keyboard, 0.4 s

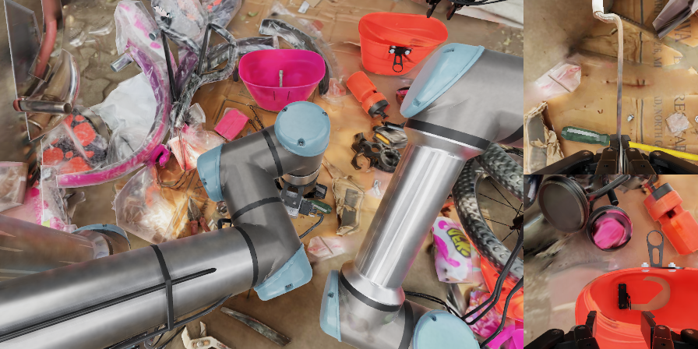R 486 547 722, 0 100 -1, -98 0 18, 50. L 61 624 211, 5 100 2, -95 4 32, 6. Camera 764, -3 92 39, 100 3 0

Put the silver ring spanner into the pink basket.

L> d32 r25 w59 e12 l2 x6
